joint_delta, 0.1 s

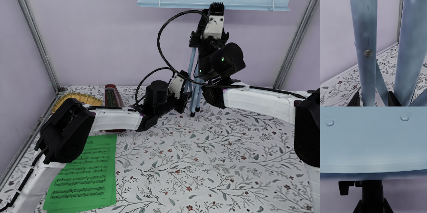R joints 39 120 99 64 32 -24, 486 -119 470, 81 -2 59, -1 -100 -3, 23. L joints -44 140 105 28 -4 5, 503 -81 175, 75 -65 -11, -66 -74 -9, 33. Camera -165 8 671, 76 2 -65, 2 -100 -1

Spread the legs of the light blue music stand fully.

R500500500500500500477 L501527520478498486499
